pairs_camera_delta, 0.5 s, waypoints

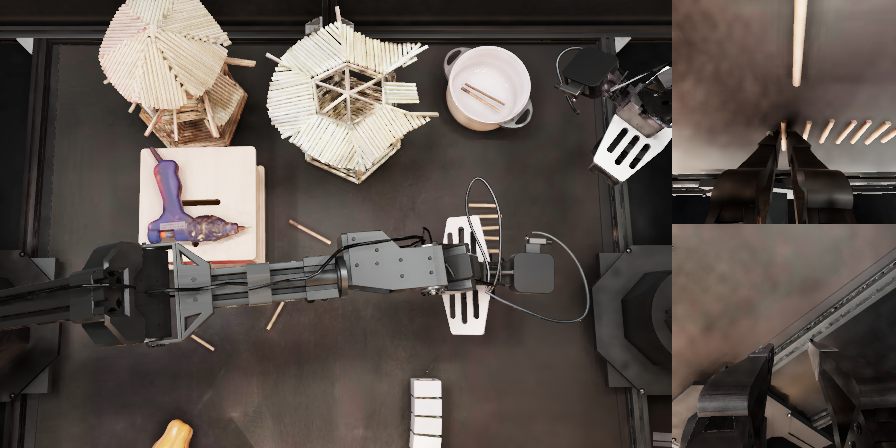R 358 -94 793, 1 18 98, 64 -76 13, 25. L 210 77 856, 52 13 84, 0 -99 15, 3. Camera 871, 1 -16 -99

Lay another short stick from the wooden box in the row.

R: position x=+0 y=+0 z=+0 rotation rx=-0.1 ry=+0.0 rz=+0.1 grip=+1 | L: position x=+3 y=-5 z=-15 rotation rx=+0.0 ry=+1.5 rz=-0.8 grip=-3
